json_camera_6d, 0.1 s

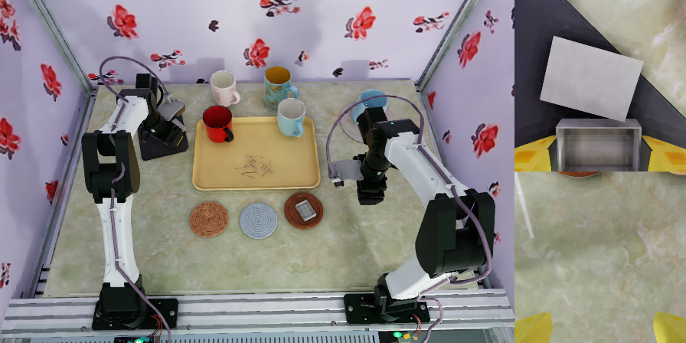R 273 39 946, 0 47 88, -1 -88 47, 65. L -278 -112 1149, 15 28 95, 86 44 -26, 50. Camera 955, 0 -51 -86
{"right": {"position": [0.273, 0.039, 0.946], "rotation": [-1.000, 0.008, 0.000, -0.007, -0.882, 0.471], "gripper": 0.065}, "left": {"position": [-0.278, -0.112, 1.149], "rotation": [0.492, -0.853, 0.173, 0.858, 0.442, -0.261], "gripper": 0.050}}

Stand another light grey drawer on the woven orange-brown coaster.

{"right": {"position": [0.273, 0.039, 0.946], "rotation": [-1.000, 0.008, 0.000, -0.007, -0.882, 0.470], "gripper": 0.065}, "left": {"position": [-0.283, -0.129, 1.108], "rotation": [0.492, -0.851, 0.182, 0.858, 0.439, -0.266], "gripper": 0.047}}
